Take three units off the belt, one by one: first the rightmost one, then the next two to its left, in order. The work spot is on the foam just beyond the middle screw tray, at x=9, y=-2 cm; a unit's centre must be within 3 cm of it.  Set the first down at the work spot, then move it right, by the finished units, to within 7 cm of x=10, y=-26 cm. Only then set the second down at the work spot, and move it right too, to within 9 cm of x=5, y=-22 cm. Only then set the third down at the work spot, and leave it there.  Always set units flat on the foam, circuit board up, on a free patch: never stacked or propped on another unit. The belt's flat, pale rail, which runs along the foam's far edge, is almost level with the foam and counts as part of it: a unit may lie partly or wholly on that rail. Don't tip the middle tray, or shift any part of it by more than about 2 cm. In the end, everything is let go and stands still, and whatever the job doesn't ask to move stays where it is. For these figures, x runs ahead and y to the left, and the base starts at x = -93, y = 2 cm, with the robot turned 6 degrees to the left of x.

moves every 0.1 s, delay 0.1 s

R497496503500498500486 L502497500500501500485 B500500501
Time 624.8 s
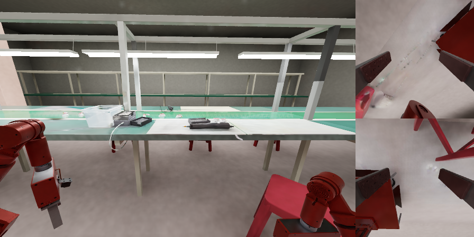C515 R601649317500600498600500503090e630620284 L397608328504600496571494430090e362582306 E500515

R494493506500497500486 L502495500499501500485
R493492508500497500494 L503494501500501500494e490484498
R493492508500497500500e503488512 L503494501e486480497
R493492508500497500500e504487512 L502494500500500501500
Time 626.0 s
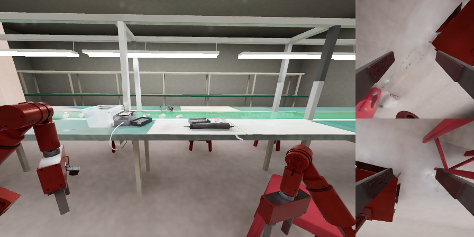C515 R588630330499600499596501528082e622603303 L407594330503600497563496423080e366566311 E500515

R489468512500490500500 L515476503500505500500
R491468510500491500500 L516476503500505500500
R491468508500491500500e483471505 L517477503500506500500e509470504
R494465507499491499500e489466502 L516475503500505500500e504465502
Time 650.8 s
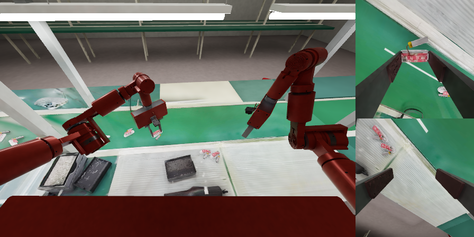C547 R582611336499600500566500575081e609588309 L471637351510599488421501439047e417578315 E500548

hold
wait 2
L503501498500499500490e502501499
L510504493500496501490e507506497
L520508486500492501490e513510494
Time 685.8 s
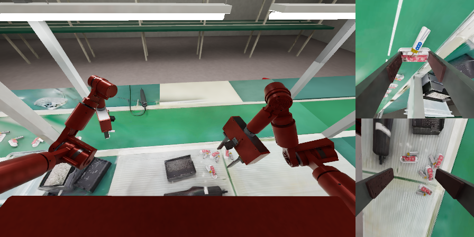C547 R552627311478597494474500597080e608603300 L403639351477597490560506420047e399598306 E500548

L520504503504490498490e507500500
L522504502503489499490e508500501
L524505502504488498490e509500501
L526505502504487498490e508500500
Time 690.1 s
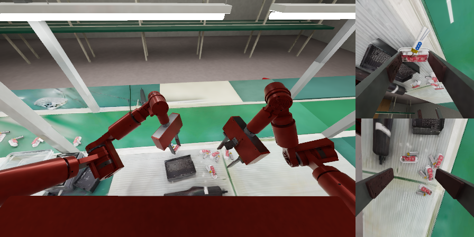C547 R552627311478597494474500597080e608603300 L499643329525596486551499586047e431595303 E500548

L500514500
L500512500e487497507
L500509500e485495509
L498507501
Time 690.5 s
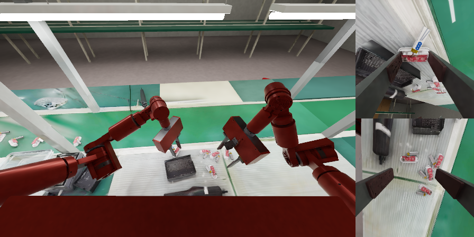C547 R552627311478597494474500597080e608603300 L499648329525596485551500586047e429596304 E500548

L500505500
L500503500
L500501500500500500514
L500500500500500500510e496497503
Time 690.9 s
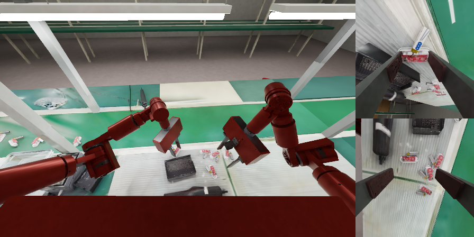C547 R552627311478597494474500597080e608603300 L500649329525596486551499586054e427595305 E500548

Le496497503
hold
hold
hold
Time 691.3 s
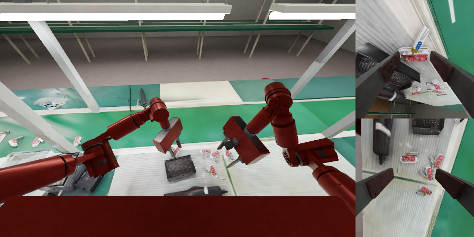C547 R552627311478597494474500597080e608603300 L500649329525596485551500586058e427594306 E500548

hold
L500489500
L500478500
L491468498500500500521
L481463495500500500521
L477462494500500500508e479487513
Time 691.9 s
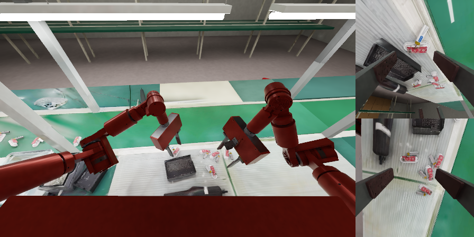C547 R552627311478597494474500597080e608603300 L496637328525596485551500586078e424591308 E500548

L478462494e478484514
L477462495
L477462494
L487478496
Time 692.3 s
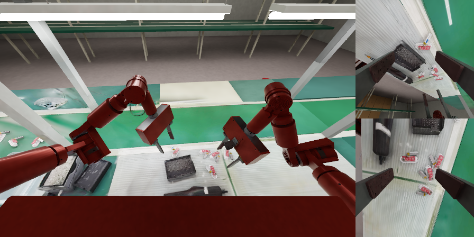C547 R552627311478597494474500597080e608603300 L486621325525596485551500586078e418586312 E500548

L497494499e494494503
Le495496502
hold
hold
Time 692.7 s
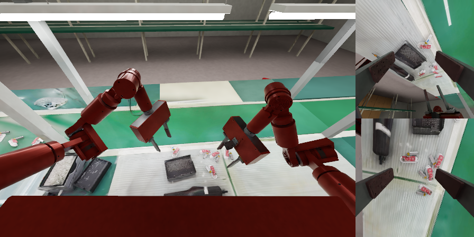C547 R552627311478597494474500597080e608603300 L485620325525596485551500586078e416584313 E500548

hold
hold
hold
hold
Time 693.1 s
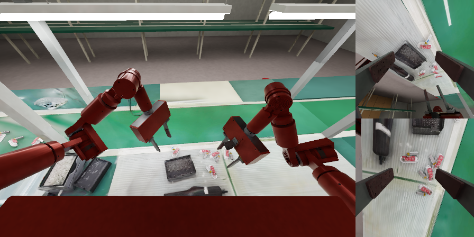C547 R552627311478597494474500597080e608603300 L485620325525596485551500586078e416584313 E500548

hold
hold
hold
hold
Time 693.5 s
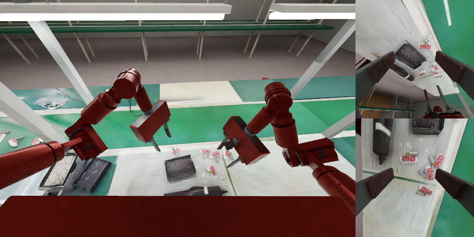C547 R552627311478597494474500597080e608603300 L485620325525596485551500586078e416584313 E500548

hold
hold
hold
hold
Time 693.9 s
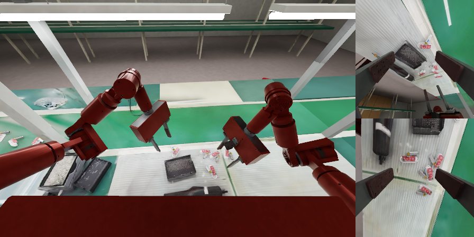C547 R552627311478597494474500597080e608603300 L485620325525596485551500586078e416584313 E500548

done
